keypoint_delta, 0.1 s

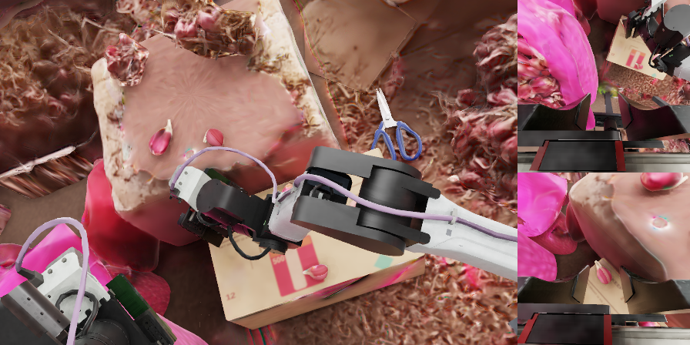R -390 876 335, -81 41 41, 45 0 89, 63. L -353 611 68, -28 86 43, 83 0 56, 57. Camera 1114, -28 87 40, 95 31 0

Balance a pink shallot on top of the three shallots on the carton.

R491518500497496496501495504 L500500500504500502496500498
